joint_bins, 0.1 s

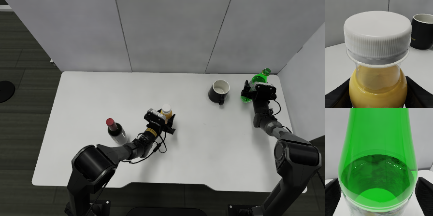R joints -7 124 -66 0 -35 -2, 563 -383 135, 95 -12 -28, -12 -99 0, 84. L joints -39 115 -48 -14 -44 7, 407 24 113, 82 -45 -36, -48 -88 0, 52. Camera 56 21 942, 42 3 -91, 4 -100 -1

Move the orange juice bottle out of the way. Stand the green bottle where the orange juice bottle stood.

128 128 128 129 128 127 107 128 128 128 128 128 128 30
